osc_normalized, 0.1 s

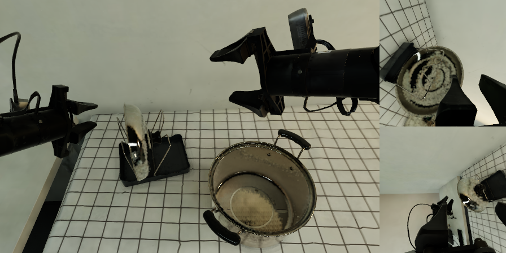R 349 -44 350, 54 76 -37, -9 -39 -92, 80. L 385 250 238, 77 -39 -50, 45 -22 87, 37. Camera 26 10 579, 68 4 -73, 0 -100 -5

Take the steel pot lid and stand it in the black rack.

[0.000, 0.000, 0.000, 0.000, 0.000, 0.000, -0.59, -0.005, 0.000, 0.003, 0.000, 0.000, 0.000, 0.25]
